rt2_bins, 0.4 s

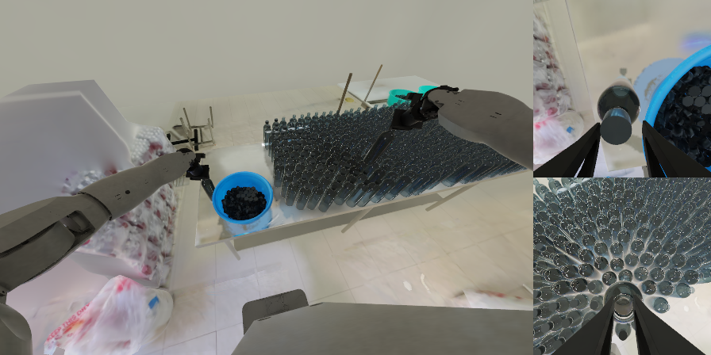R 644 -631 474, 54 -32 -78, -51 -86 0, 21. L 743 285 220, 26 -4 -97, -17 -99 0, 43. Base. Head -11 51. Camera 168 46 853, 62 -12 -77, -20 -98 -1

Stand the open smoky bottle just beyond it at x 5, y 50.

0 137 175 128 128 127 142 227 131 124 148 125 116 127 129 128 128 128 128 128
